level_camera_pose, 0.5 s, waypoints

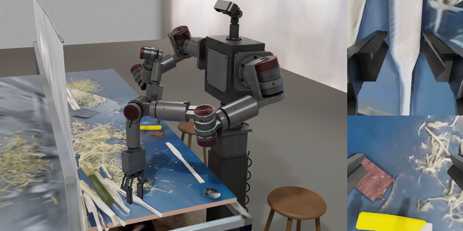R -125 753 1949, -16 97 -20, -97 -19 -15, 82. L -147 829 1355, -1 100 1, 72 0 70, 37. Camera 841, 0 34 94, 100 0 0
R469688737484597480403481485082 L463707589499600501572500570037

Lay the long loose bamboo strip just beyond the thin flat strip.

R469688737484597480403481485083 L463702589499600501572500570000
